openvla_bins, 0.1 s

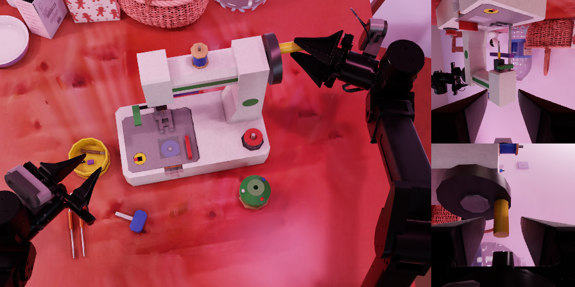R 150 -173 952, -92 -37 14, 0 -37 -93, 43. L -237 41 977, 62 -65 44, -77 -59 23, 40. Camera 1106, 0 -36 -93

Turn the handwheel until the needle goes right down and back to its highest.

125 126 129 128 128 128 130 128 128 128 128 128 128 118
